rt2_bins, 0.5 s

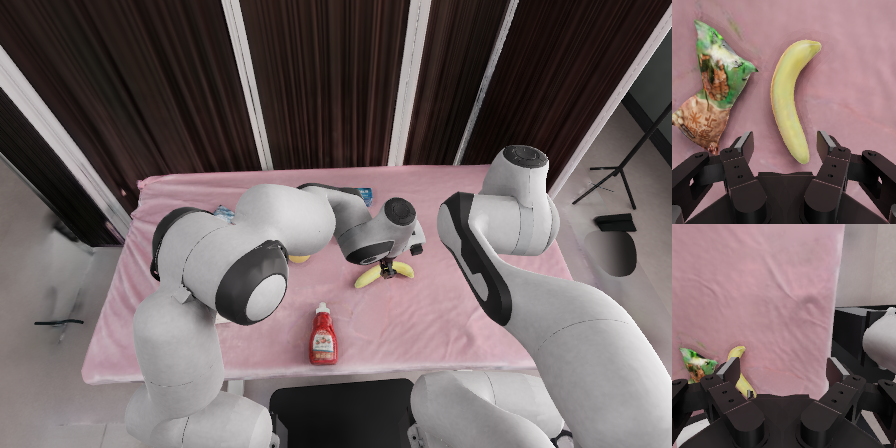R 310 -312 307, -2 1 -100, -100 2 2, 85. L 430 -131 110, 19 4 -98, -96 -20 -19, 62. Camera -124 1 1102, 57 -1 -82, -5 -100 -2

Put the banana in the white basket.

0 128 128 128 128 128 128 0 131 117 121 130 127 130 69
